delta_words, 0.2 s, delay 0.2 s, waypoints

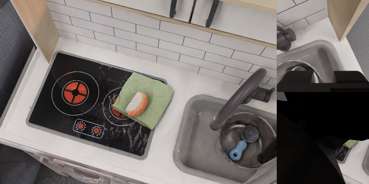R 266 720 131, 21 86 46, 78 13 -61, 5. Camera 812, 0 93 36, 100 0 0

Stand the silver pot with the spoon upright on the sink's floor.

R left 6 down 42 away 7 tipnear 1 cw 1 tipright 1 close 5
